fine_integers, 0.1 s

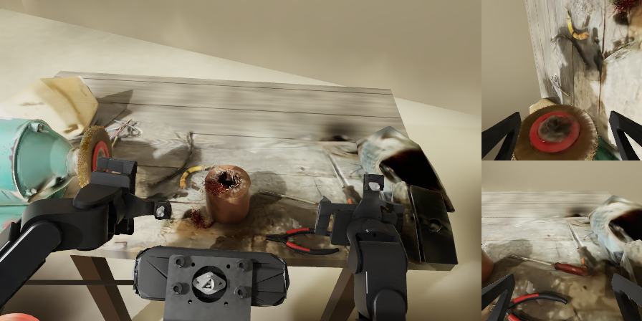R 439 -222 155, 93 1 -37, 1 -100 0, 99. L 447 199 161, 85 -5 -52, -52 7 -85, 89. Camera -23 -16 729, 70 1 -72, 4 -100 3
43933,-22203,15542,-25916,-68,-17608,9922,44678,19932,16084,-15278,16778,-9096,8932

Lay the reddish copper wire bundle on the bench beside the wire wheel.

43933,-22203,15542,-25916,-68,-17608,9922,46010,17538,16545,-15604,18328,-8094,7877
